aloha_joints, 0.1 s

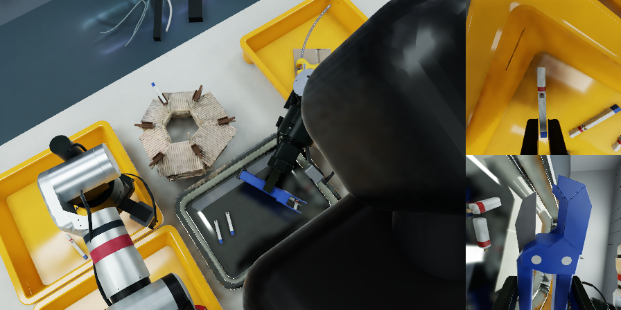R joints -44 -17 10 -45 -85 94 55, 222 -38 53, -41 84 -35, -16 32 94, 45. L joints -45 22 5 -75 17 95 -124, 386 269 41, 0 0 -100, -48 88 0, 6. Camera 89 156 891, 28 -19 -94, -57 -82 0
[-0.782, 0.378, 0.082, -1.309, 0.297, 1.650, -2.159, 0.10, -0.762, -0.295, 0.172, -0.787, -1.477, 1.633, 0.952, 0.72]

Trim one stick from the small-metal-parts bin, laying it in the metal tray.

[-0.784, 0.382, 0.077, -1.310, 0.301, 1.652, -2.140, 0.00, -0.762, -0.295, 0.172, -0.787, -1.477, 1.633, 0.952, 0.69]
